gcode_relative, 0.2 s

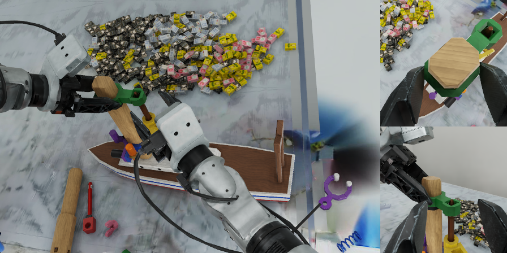R 331 11 272, 70 69 18, 71 -71 -1, 47. L 374 104 247, 45 -55 -70, -78 -63 -1, 49. Camera 0 -198 717, 53 25 -81, 14 -97 -21

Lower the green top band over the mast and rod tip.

T1 G91 G1 X0.0 Y0.0 Z0.0 A0.0 B0.0 C0.0 S48.4
T2 G91 G1 X-0.3 Y0.5 Z0.2 A0.1 B0.1 C0.0 S7.1
